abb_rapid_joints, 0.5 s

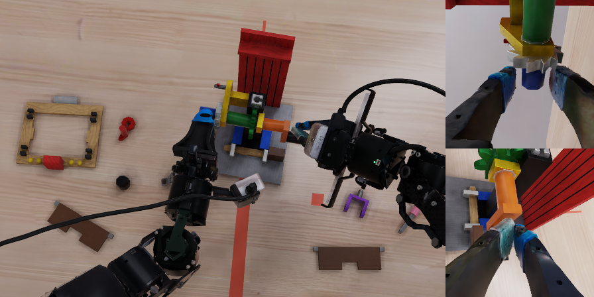R joints 34 38 -60 60 1 24 23, 358 -73 125, 45 75 -49, 87 -24 43, 0. L joints -13 -12 56 53 69 37 37, 364 61 122, 99 -10 -1, -1 0 -100, 28. Camera 45 9 909, 33 3 -94, 9 -100 0
T_ROB_R: MoveAbsJ [33.8,38.1,-59.8,59.7,0.8,24.4,23.5], vmax, fine, tool0;
T_ROB_R: g_MoveTo 0.0;
T_ROB_L: MoveAbsJ [-13.4,-11.8,55.9,53.5,69.2,37.3,36.5], vmax, fine, tool0;
T_ROB_L: g_MoveTo 27.6;

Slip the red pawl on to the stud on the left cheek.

T_ROB_R: MoveAbsJ [33.8,38.6,-59.8,59.7,0.8,24.6,23.5], vmax, fine, tool0;
T_ROB_L: MoveAbsJ [-13.4,-11.8,55.8,53.6,69.2,37.3,36.8], vmax, fine, tool0;
T_ROB_L: g_MoveTo 27.7;
